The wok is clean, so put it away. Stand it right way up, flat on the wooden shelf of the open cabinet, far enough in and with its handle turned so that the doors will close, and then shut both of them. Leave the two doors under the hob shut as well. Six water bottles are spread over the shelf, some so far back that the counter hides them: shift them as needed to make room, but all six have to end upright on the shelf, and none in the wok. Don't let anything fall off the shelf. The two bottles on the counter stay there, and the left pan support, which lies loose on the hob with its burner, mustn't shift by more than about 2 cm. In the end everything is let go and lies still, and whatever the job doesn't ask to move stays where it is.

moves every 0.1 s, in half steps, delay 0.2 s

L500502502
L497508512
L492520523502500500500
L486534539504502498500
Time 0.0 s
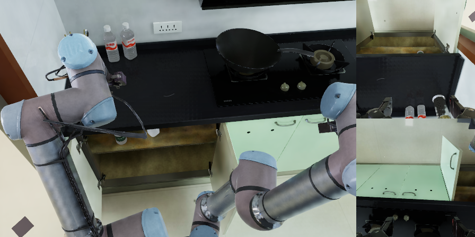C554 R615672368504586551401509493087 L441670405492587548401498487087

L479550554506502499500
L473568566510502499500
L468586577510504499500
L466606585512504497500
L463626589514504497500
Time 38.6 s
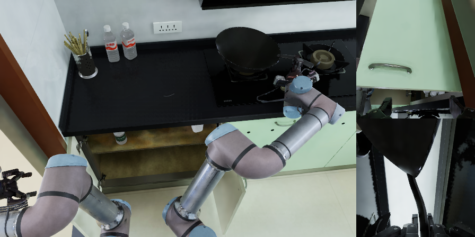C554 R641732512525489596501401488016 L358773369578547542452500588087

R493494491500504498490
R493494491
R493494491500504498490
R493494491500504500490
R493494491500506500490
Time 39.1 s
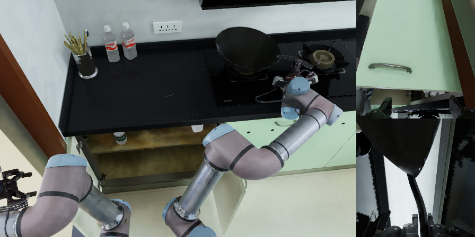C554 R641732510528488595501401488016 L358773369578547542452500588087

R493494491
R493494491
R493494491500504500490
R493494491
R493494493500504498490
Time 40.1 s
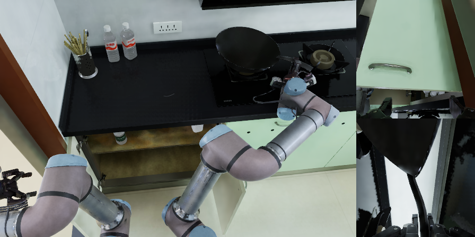C554 R640732508532489594500401488016 L358773369578547542452500588087

R496494498
R496494500
R498494500
R498496500
hold
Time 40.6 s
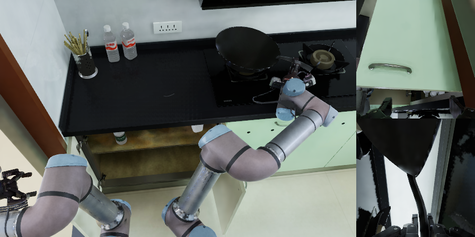C554 R639732508533488594500401487016 L358773369578547542452500588087

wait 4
R497500494498504500490
R493500485498508500490
R488500475498514500490
R483502468500520500490
R481502468500520500490
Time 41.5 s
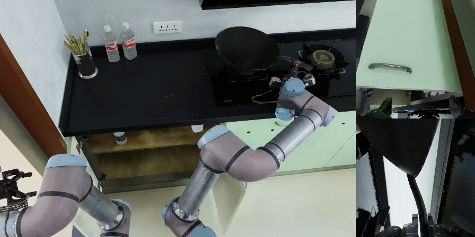C554 R639731507534488593500401487016 L358773369578547542452500588087

R479502466500522500490
R477502464500522500490
R476502461500524500490
R474502461500524500490
R472502461500524500490
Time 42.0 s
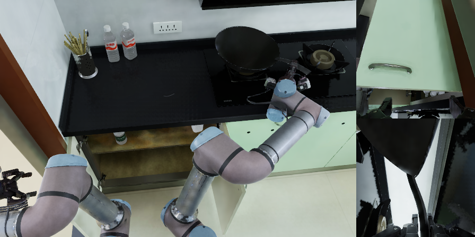C554 R636731502544488589498401487016 L358773369578547542452500588087

R470502461500524500490
R469502463500524500490
R467502463500526500490
R467502465500526500490
R465500464500526500490
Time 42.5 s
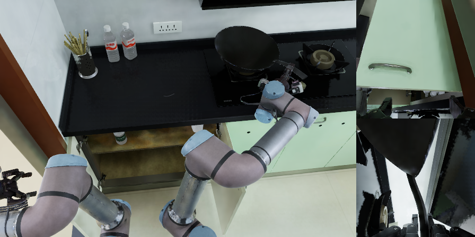C554 R632731496555488583497401488016 L358773369578547542452500588087

R465500466500526500490
R465500466500524500490
R465500468500524500490
R465502468500524500490
R465502470498522500490
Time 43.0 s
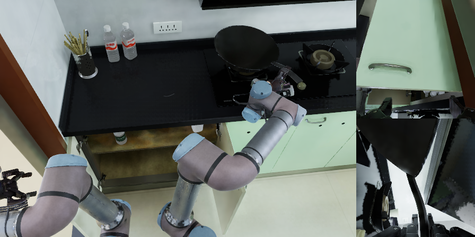C554 R627731491565488575495401488016 L358773369578547542452500588087

R470502477498518500490
R472502479498518500490
R474502481500516500490
R475502484500516500490
R477502484500514500490
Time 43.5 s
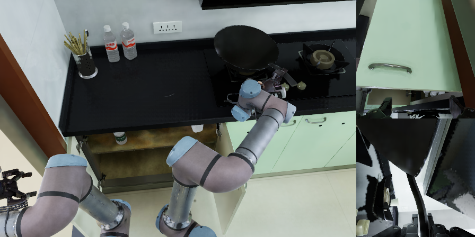C554 R622731487573488567494401489016 L358773369578547542452500588087

R477500486500514500490
R483500488500512500490
R483500490500510500490
R485500490500510500490
R485500490500508500490
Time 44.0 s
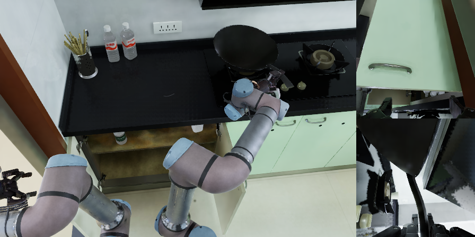C554 R619731484578488562493401489016 L358773369578547542452500588087

R485502492500508500490
R487502493500508500490
R488502495500508500490
R488502495500506500490
R490502495
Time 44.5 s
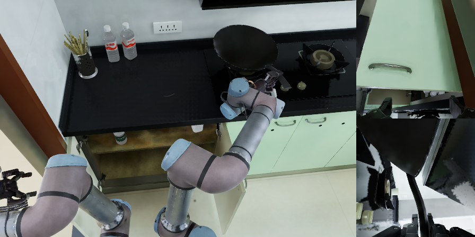C554 R617731483580488558493401489016 L358773369578547542452500588087

R492502497498504500490
R492502497
R492502497498504500490
R492500497
R492500497500506500490
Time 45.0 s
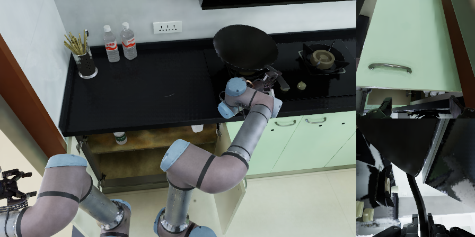C554 R615731482582488556493401490016 L358773369578547542452500588087

R492500497
R492500497
R492500497500504500490
R494500497
R492500497500504500490
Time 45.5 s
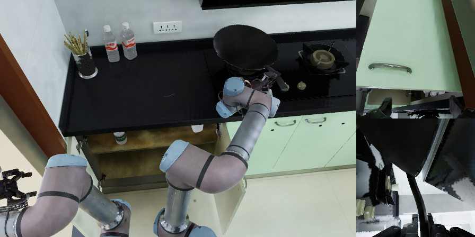C554 R614731482583488554492401490016 L358773369578547542452500588087

R494500497
R494500499500504500540
R496500500500504500540
R498500502500502500540
R500500502500502500540
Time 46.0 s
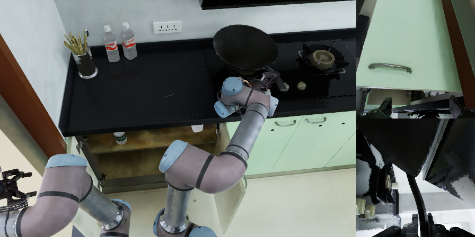C554 R613731481584488553492401490016 L358773369578547542452500588087

R500504502498500500540
R502506502498500500540
R502506502498500500532
R500504500500500500532
R500502500500500500525
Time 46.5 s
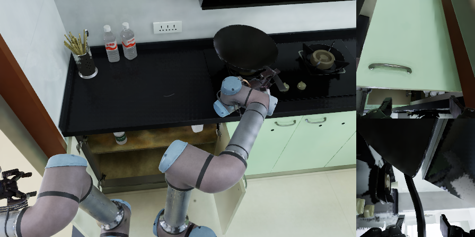C554 R613731481585488552492401490059 L358773369578547542452500588087

R500500500500500500512
hold
hold
hold
hold
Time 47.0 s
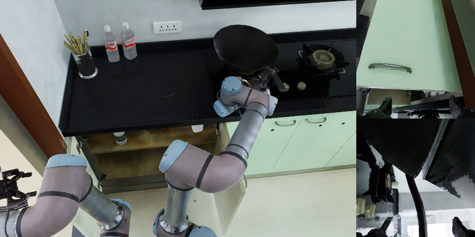C554 R613731481585488552492401490088 L358773369578547542452500588087

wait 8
R493500491498486502500
R484500482496474504500
R482500476496468504500
R479500470496458504500
R477502466494452503500
R481502468494458503500
R479502464494452503500
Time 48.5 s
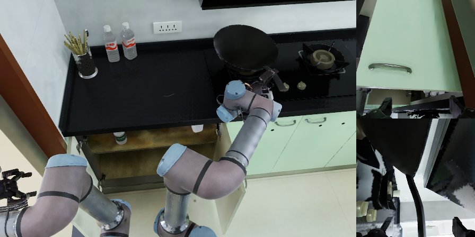C554 R611731479577490563494401491088 L358773369578547542452500588087

R480502462492448503500
R485502468494458503500
R487502467494454503500
R488502463492450503500
R492502461492442503500
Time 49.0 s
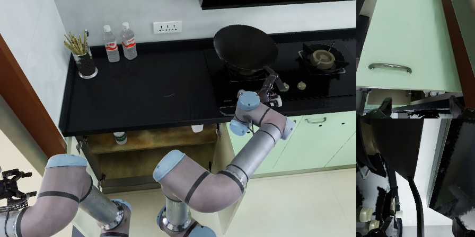C554 R608731475559494580498400494088 L358773369578547542452500588087

R492502457490436501500
R496502455490434501500
R498502456492432499500
R504498456494432499500
R508500459496432500500
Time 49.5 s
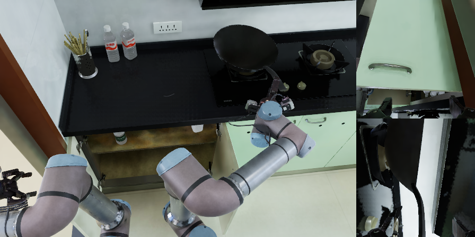C554 R607732469533498594500400498088 L358773369578547542452500588087

R512500459498432500500
R514500461500432500500
R513500469500448500500
R515502473500450500500
R516502477500454500500
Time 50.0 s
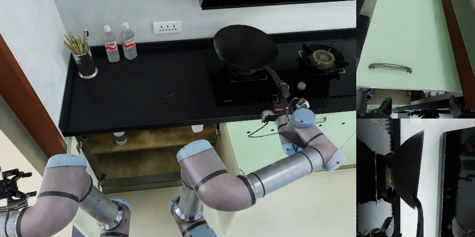C554 R608731464498500600500400500088 L358773369578547542452500588087

R516502481500458500500
R518502484500458500500
R517500486500458500500
R517500488500460500500
R517500490500466500500
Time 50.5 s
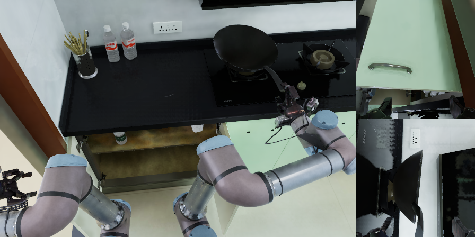C554 R610731461474500596500400500088 L358773369578547542452500588087

R515502489500468500500
R515500491500472502500
R515500493500472502500
R515500495500474500500
R513502495500476500500
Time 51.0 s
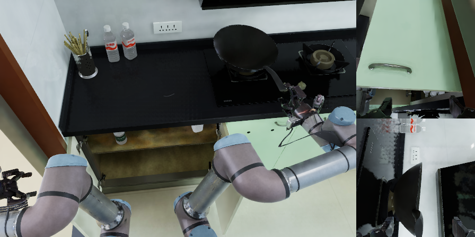C554 R612731460456500590500400500088 L358773369578547542452500588087

R512502497500480500500
R510502497500482500500
R508502499500482500500
R508500499500484500500
R508500499500484500500
